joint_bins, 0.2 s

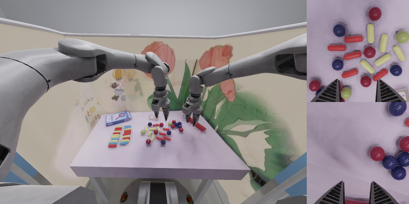R joints 47 -36 -137 -89 16 -3 62, 432 -243 104, 10 -12 -99, 78 63 0, 43. L joints -34 15 107 -70 16 -57 -57, 413 -20 159, 17 -8 -98, 41 91 0, 60. Base. Camera -122 25 579, 88 2 -48, 3 -100 1

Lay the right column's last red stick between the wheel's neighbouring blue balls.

128 128 128 128 128 128 128 91 125 128 127 134 127 122 128 127 128 128 128
